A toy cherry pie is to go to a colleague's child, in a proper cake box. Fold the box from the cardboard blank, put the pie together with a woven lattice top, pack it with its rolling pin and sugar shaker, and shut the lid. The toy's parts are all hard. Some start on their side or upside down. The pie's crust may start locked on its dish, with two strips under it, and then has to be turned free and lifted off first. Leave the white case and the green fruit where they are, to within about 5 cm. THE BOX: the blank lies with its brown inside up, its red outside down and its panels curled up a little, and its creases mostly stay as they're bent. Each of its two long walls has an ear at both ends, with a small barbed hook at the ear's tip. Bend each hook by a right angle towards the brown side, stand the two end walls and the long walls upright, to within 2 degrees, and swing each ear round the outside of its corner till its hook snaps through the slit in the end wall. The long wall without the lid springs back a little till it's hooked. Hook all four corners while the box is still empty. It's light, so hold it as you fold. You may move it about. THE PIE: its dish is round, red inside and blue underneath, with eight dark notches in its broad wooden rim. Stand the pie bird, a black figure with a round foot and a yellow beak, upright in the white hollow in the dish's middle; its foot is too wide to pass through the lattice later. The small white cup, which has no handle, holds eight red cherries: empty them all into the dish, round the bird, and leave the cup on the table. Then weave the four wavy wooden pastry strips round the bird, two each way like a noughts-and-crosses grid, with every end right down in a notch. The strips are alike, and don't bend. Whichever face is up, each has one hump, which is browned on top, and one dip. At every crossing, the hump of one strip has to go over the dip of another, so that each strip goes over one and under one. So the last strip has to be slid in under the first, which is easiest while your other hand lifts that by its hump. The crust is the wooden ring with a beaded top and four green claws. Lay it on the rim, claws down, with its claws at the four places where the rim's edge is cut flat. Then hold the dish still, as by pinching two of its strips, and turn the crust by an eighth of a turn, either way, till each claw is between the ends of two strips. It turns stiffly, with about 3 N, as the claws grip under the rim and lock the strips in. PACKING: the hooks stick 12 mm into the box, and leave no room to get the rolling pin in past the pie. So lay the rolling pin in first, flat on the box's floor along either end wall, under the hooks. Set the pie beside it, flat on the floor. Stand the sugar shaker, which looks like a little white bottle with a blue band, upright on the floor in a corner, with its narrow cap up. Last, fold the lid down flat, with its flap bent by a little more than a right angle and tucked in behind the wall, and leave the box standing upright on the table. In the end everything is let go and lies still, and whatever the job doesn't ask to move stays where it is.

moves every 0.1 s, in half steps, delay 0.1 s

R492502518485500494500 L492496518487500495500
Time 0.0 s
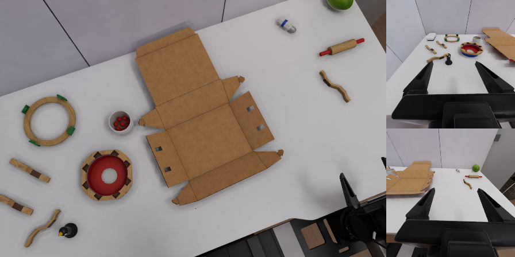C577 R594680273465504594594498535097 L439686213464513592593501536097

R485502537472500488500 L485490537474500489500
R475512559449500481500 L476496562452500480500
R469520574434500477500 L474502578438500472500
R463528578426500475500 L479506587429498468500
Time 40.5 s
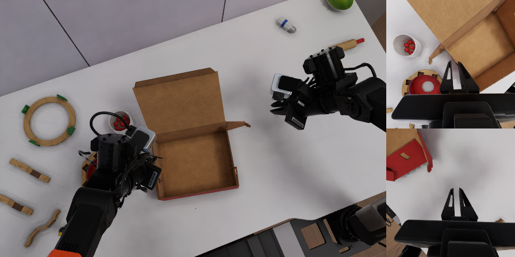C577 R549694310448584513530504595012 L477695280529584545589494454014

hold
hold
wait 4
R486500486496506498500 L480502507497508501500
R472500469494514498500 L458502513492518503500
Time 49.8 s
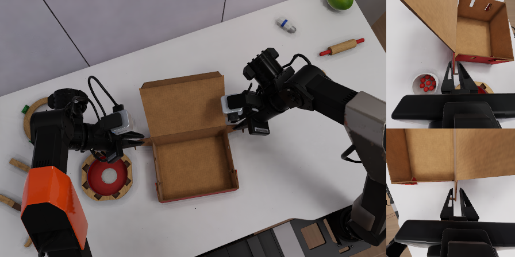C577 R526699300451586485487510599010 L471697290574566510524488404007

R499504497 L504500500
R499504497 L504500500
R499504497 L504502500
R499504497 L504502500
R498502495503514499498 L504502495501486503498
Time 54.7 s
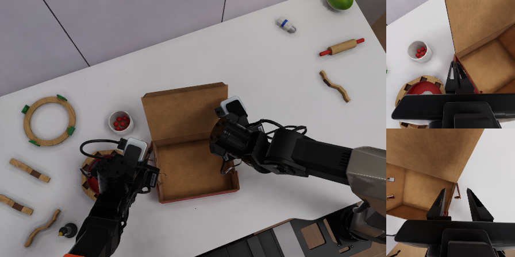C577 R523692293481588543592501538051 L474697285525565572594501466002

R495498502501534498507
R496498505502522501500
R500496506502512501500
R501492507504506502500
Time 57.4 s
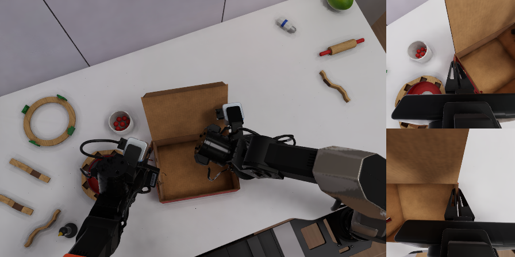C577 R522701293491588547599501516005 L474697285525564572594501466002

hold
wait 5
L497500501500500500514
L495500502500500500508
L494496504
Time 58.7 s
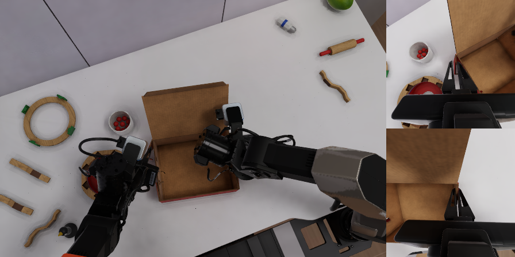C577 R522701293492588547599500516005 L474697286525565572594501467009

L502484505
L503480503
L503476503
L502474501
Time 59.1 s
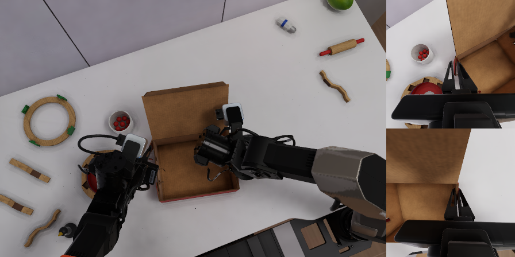C577 R522701293492588547599500516005 L474695287525565572594501466009

L502474501
L504484500496488498514
L506494500490476498514
L514498497487466499535
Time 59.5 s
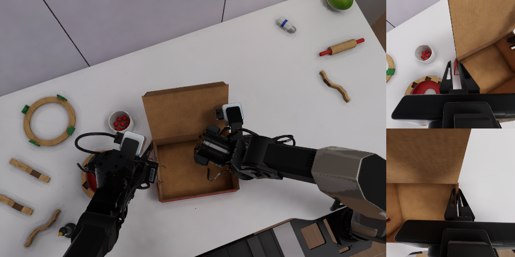C577 R522701293492588547599500516005 L474692287520567572596500473019

L519498497487458499528
L523498497491458501527
L523502497495460502514
L520504498497474503507
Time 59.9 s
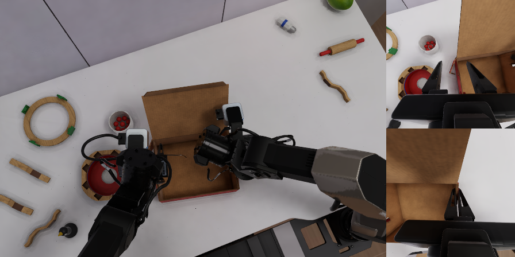C577 R522701293492588547599500516005 L475690286498571570600498505058

L518506499498486504500
L509504499499492502500
L506504500
hold
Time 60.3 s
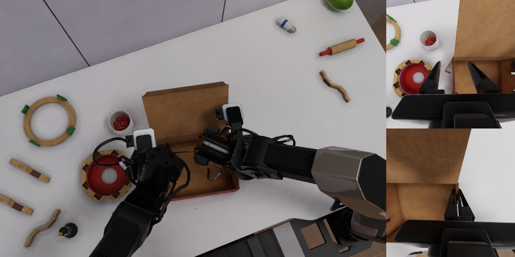C577 R522701293492588547599500516005 L477691286490572569599499515062

hold
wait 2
L497514501
L497528503
L496548500
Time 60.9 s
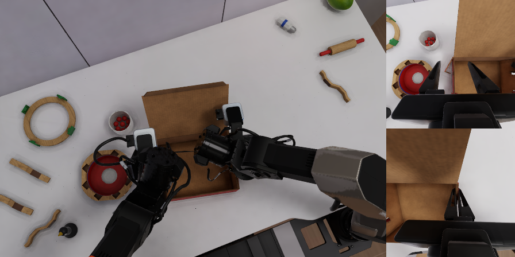C577 R522701293492588547599500516005 L477692286490572569599499515062

L496558498
L495548496
L497534497
L498518499498500499460
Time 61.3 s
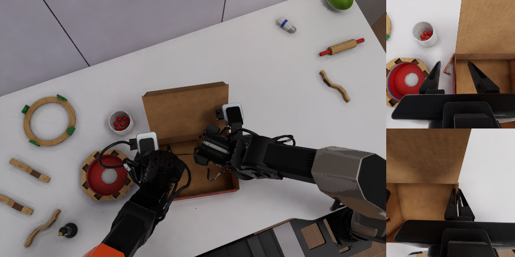C577 R522701293492588547599500516005 L477700286489572569599500516062

L498508499498500499460
L498504499500500500460
L500502500500502500471
L499502502500502500485
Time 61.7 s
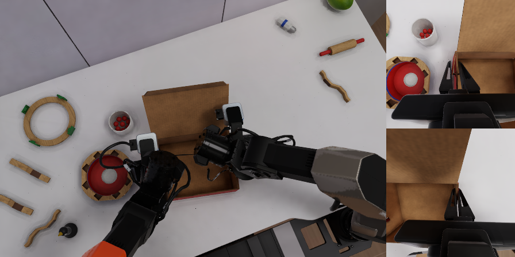C577 R522701293492588547599500516005 L477701286489572568599500516010

hold
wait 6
R498496499 L500498500
R498494499 L502494501
R510494506499496502496 L515494500500496500496
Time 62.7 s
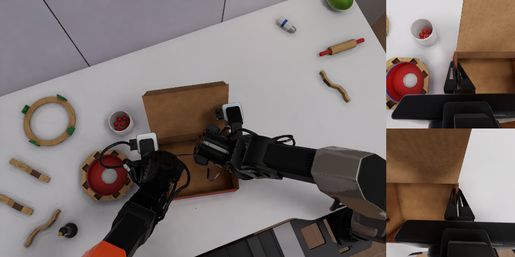C577 R522701293493588547599500515005 L477701286490572568599500515005

R523494512499492502496 L530496502501492498496
R542492520499488502496 L548498505501490498496
R553492524500488500496 L559498505500488500496
R557492524500488500496 L565498505502488501496
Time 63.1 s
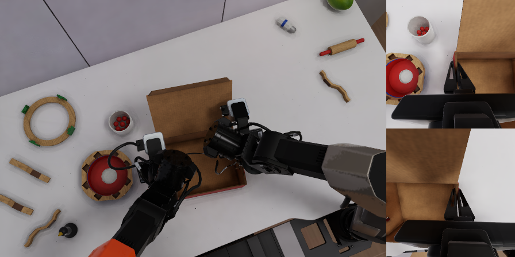C577 R526701296488588546597501522005 L481701286485573567598500522005

R559492525502488501496 L565500505502488501496
R559492525502488501496 L567500506500488500496
R561492525502488501496 L567500506500488500496
R550494521503492499496 L556502506503492499496
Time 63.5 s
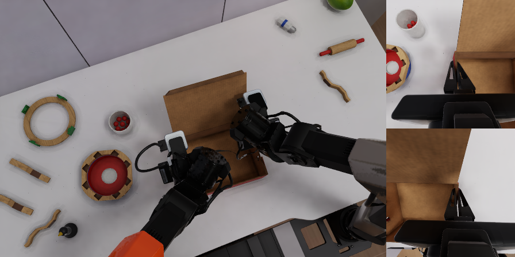C577 R536701301483588545595502532005 L492701286478573565595501532005

R541494515501494498496 L543504505503494499496
R523496507 L523502501
R513498501 L512502503
R507498499 L504502500
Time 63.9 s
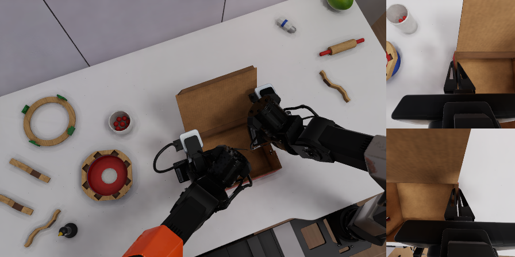C577 R542701304482588544593501536005 L498701287475572565593500536005

R505498498 L504500500
R505498498 L504500500
R505498498 L504502500
R505498498
R505498498
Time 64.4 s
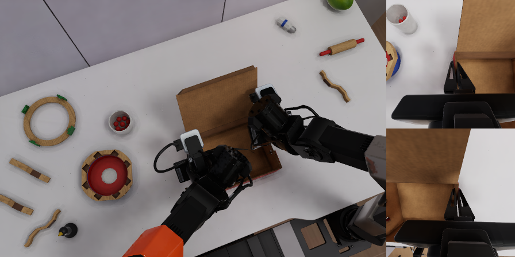C577 R542701304482588544593501536005 L499701287475572565593500536005

R503498499
hold
hold
hold
R500498500500500500518 L498500499500500500518
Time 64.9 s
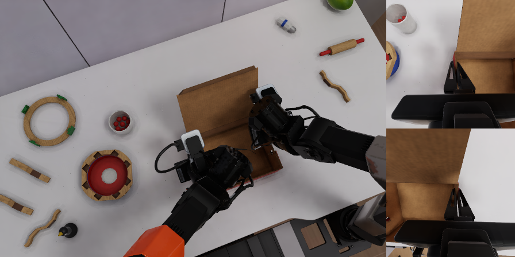C577 R542701304482588544593501536005 L499701287475572565593500536005

R500496500500500500518 L498498499500500500518
R498492504504502502513 L498494499500500500513
R492486508505502504500 L498488499
R493460506 L500462500
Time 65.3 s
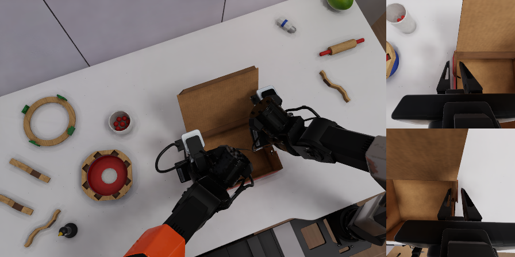C577 R543702303484589543593500536022 L499702288475572565593500536022

R491434505 L499434502
R488434508506500507500 L501436503
R491450507506500507500 L501448503
R522478516501498498500 L473476487493494497500
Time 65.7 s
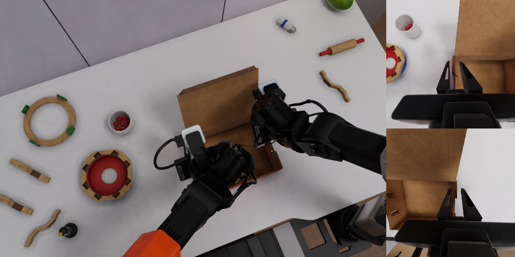C577 R543694303484589543593500537022 L499694288475572565593500536022

R547496526497496492500 L445494475483490495500
R581506540492496488500 L411500463473482493500
R596510545489492485500 L390496456469476491500
R605512550490494487500 L384494451468476489506
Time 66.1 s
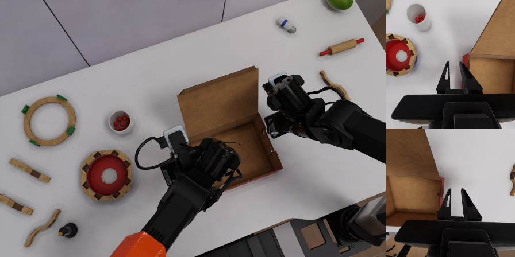C577 R554695307488592537590495543022 L489695282473582551591503542022

R602512551489494491500 L384494451469474485506
R607514551489494495500 L381494448471472481506
R606514553490494498500 L383494449472472479500
R608514554491494501500 L381496448475470477500
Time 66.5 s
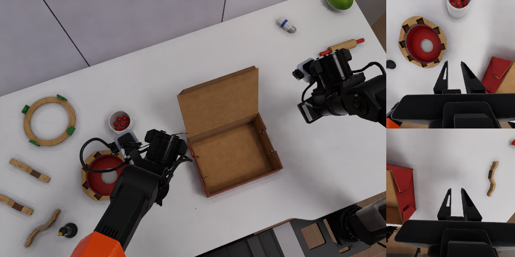C577 R575698315491596527585493552022 L468696272477594526583505556029

R605516555493494501500 L383498449476468475500
R604518552495494502500 L385498450479466474500
R600520551496494505500 L389500454481466473500
R577516539 L416498467489472480500
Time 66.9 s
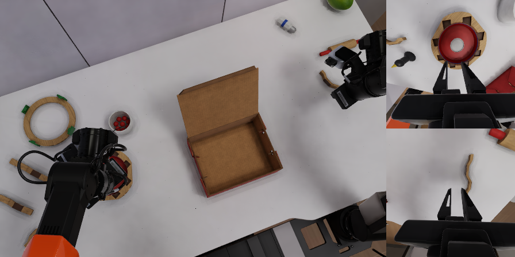C577 R595700324487597521580498560022 L447697263493600505571502570030

R555512529498502504500 L440498477493480486500
R523506518 L472498488497492492500
R512502514 L487498495
R503500508 L496496498
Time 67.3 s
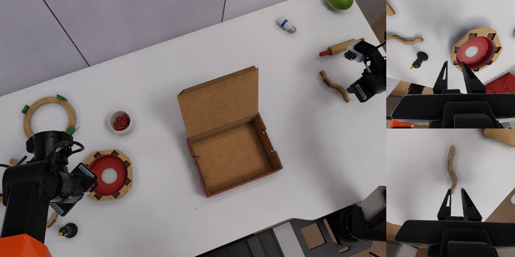C577 R604703328485597518580501560022 L437697259500600500562500578030

R501496507
R501496507
R501496509
R501496507
R502498505
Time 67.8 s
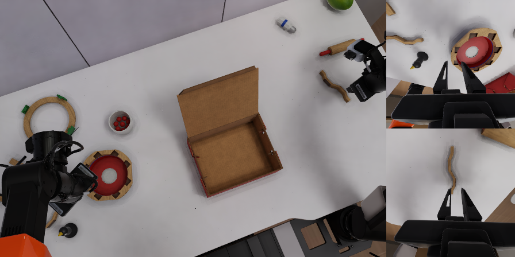C577 R604703328485597519580501560022 L437697259501600500563500578030

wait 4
L503514499
L506526496499502502500
L507538494
L506542496
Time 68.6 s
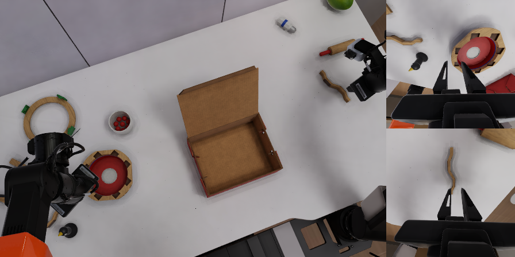C577 R604702328485597519580501560022 L438700258501600500563499578030

L503534497
L502524496
L501512498499500502470
L501506498497500501470
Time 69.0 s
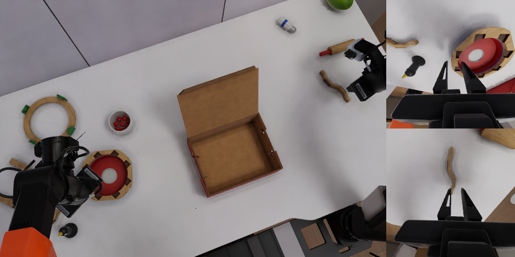C577 R604702328485597519580501560022 L438705258501600500563499578023

L501504498499502502484
L500506500499502502486
L501504498497500501486
L501504498497500501486
L500504500
L500504500
L500504500
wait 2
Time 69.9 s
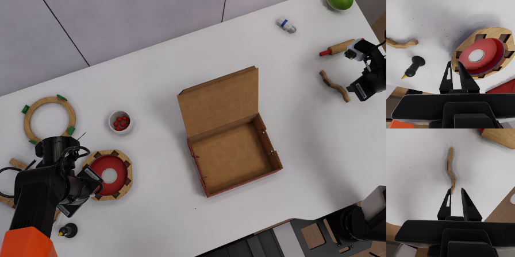C577 R604702328485597519580501560022 L438705258500600500563500577015

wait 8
L501500498
L501496498
L514496493500494500490
L528496490503490499490
L546496478503486499490
L562496472503484499490
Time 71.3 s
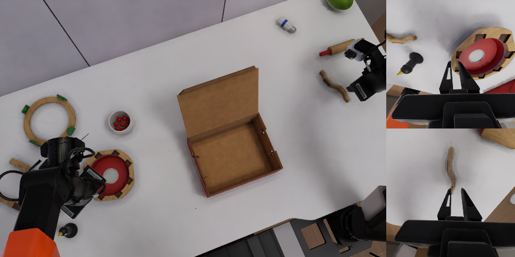C577 R604702328485597519580501560022 L440705257499600501558500581015

L570496467501486498490
L571496465500486496490
L571496465500484496490
L571496465500484496490
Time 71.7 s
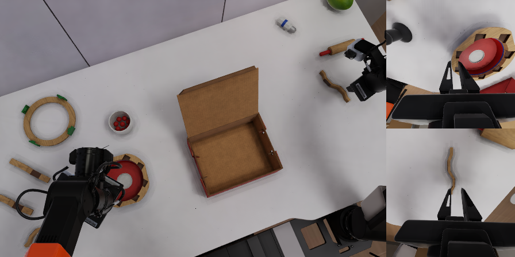C577 R604702328485597519580501560022 L452705253498600501546500589015

L571496465500486496490
L569496466500486496490
L569496466500486496490
L569496466500484496490
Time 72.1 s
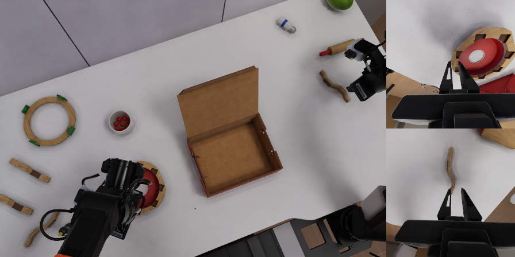C577 R604702328485597519580501560022 L464705247498600501533500595015

L557498472500490496490
L544498477500494496490
L526500485
L515500491
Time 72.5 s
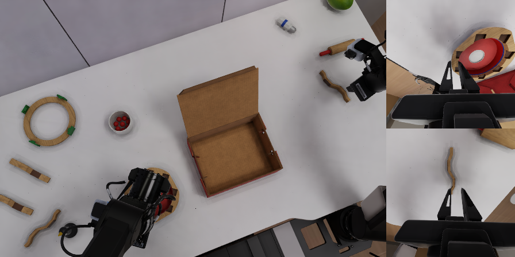C577 R604702328485597519580501560022 L473705243498600501524500597015

L508500492498500495516
L505500493497500497516
L505500493499500497512
L502494501
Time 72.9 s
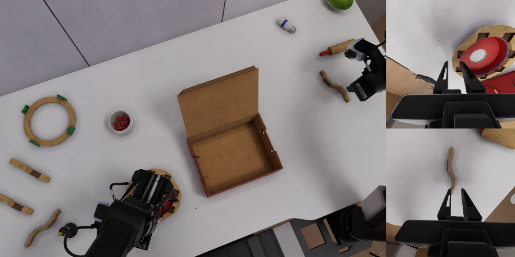C577 R604702328485597519580501560022 L474706242499600499525501597029

L502494501
L502496501
hold
hold
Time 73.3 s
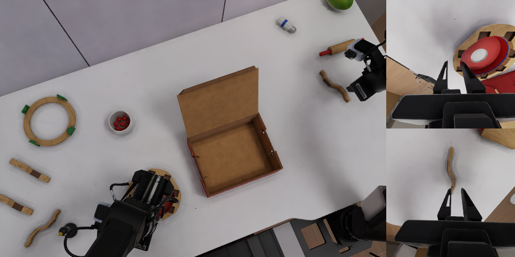C577 R604702328485597519580501560022 L474706242499600499525501597029

hold
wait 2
L500476500
L500452500
L478432500505518493500
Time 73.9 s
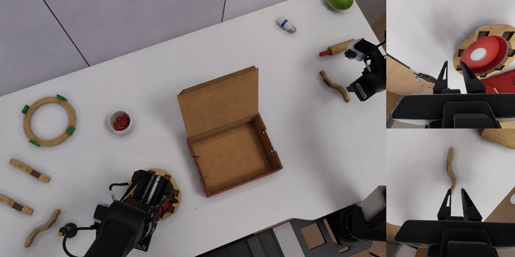C577 R604702328485597519580501560022 L474703241499600499525501597029

L458426496508536486500
L426440491515548485500
L408456487522558483500
L404474481528556490505
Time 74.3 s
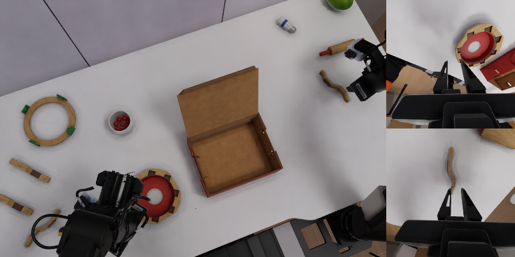C577 R604702328485597519580501560022 L466692240509600503555492583029

L407486483533552494505
L412492483536554502506
L407494483540552508500
L414498482541552517500
